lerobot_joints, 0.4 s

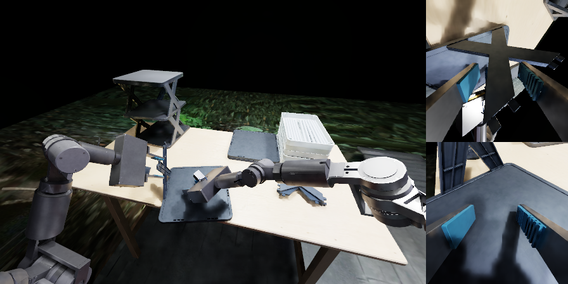R joints -14 100 146 41 -63 9 -13, 535 91 28, 47 62 -63, 80 -61 0, 58. L joints -128 -94 109 -111 -23 101 -119, 529 200 130, 56 -46 -69, 79 6 61, 58. Torso joints 0. Base. Camera 53 1 545, 84 1 -54, 1 -100 0
{"right_j1.pos": -14.1, "right_j2.pos": 100.0, "right_j3.pos": 146.2, "right_j4.pos": 40.5, "right_j5.pos": -62.5, "right_j6.pos": 8.5, "right_j7.pos": -13.3, "right_grip.pos": 78, "left_j1.pos": -128.2, "left_j2.pos": -93.5, "left_j3.pos": 109.4, "left_j4.pos": -111.0, "left_j5.pos": -22.6, "left_j6.pos": 100.7, "left_j7.pos": -119.5, "left_grip.pos": 78, "t1.pos": 0.1, "forward.pos": 0.0, "left.pos": 0.0, "turn_left.pos": 0.0}

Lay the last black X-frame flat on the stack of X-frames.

{"right_j1.pos": -14.1, "right_j2.pos": 100.0, "right_j3.pos": 146.0, "right_j4.pos": 40.4, "right_j5.pos": -62.2, "right_j6.pos": 9.1, "right_j7.pos": -12.8, "right_grip.pos": 79, "left_j1.pos": -128.3, "left_j2.pos": -93.6, "left_j3.pos": 109.4, "left_j4.pos": -111.0, "left_j5.pos": -22.4, "left_j6.pos": 100.5, "left_j7.pos": -119.4, "left_grip.pos": 20, "t1.pos": 0.1, "forward.pos": 0.0, "left.pos": 0.0, "turn_left.pos": 0.0}
